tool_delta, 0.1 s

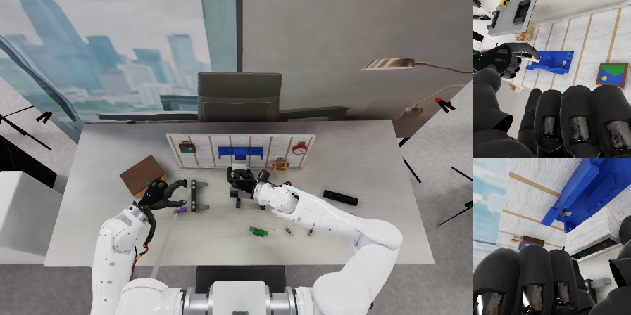R -8 1027 473, 0 45 89, 99 10 -5, 54, tips -34 -112 199, -22 -181 200, -19 -118 105, -9 -115 98, 5 -116 88. L -205 954 342, 86 52 5, 3 -14 99, 41, tips -27 129 203, -19 174 196, -13 122 113, 1 121 103, 13 122 90. Camera 1233, -1 89 45, 100 2 0

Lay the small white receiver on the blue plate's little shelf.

R503503512498503495458t500500500i500500500 L500500500500500500502t500500500i501499500r500500500l500500500
